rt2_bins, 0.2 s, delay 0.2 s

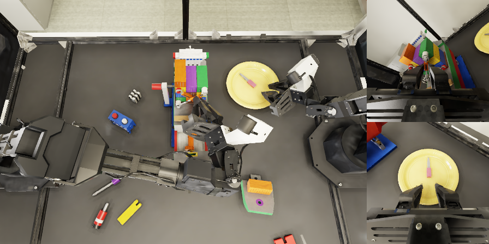R 200 -259 44, 57 50 -66, 66 -75 0, 30. L 99 -28 191, 96 22 -19, 1 -68 -73, 9. Camera -119 9 684, 32 0 -95, -1 -100 -1

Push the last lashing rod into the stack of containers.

0 128 128 128 128 128 128 136 128 128 128 128 128 128 255
